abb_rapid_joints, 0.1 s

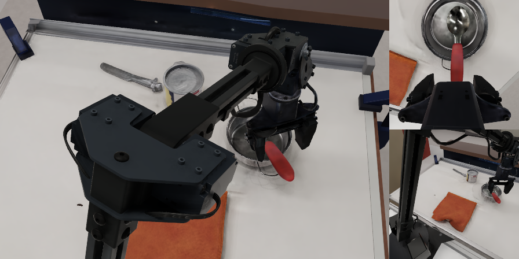R joints -24 25 -2 -7 74 -51, 319 -170 84, -17 -9 -98, 46 -89 1, 56. Camera -21 -105 596, 56 9 -83, 15 -99 0
MoveAbsJ [-24.1,24.8,-2.0,-7.2,73.7,-51.0], vmax, fine, tool0;
g_MoveTo 56.0;

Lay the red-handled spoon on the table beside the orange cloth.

MoveAbsJ [-24.8,25.3,-2.9,-7.2,74.4,-51.3], vmax, fine, tool0;
